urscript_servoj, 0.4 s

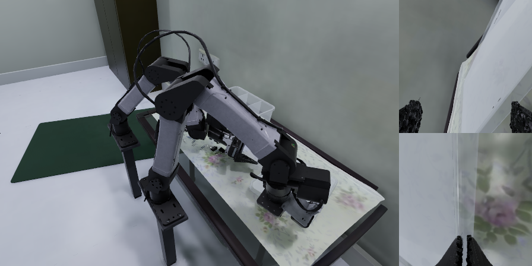R joints -52 103 68 -49 -24 23, 262 -426 66, 39 17 -91, -88 -23 -42, 6. L joints -47 134 62 66 19 64, 345 -256 88, 39 -92 -8, -46 -12 -88, 69. Camera -153 -679 631, 42 69 -59, 85 -52 0
servoj([-0.9140, 1.7990, 1.1877, -0.8520, -0.4245, 0.3963]) # right
rq_move(239) # right
servoj([-0.8207, 2.3311, 1.0848, 1.1603, 0.3352, 1.1253]) # left
rq_move(68) # left

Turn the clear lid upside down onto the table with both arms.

servoj([-0.7369, 1.8416, 1.6154, -1.2590, -0.1657, 0.5509]) # right
rq_move(255) # right
servoj([-0.8481, 2.3339, 1.1098, 1.1145, 0.2901, 1.1235]) # left
rq_move(71) # left
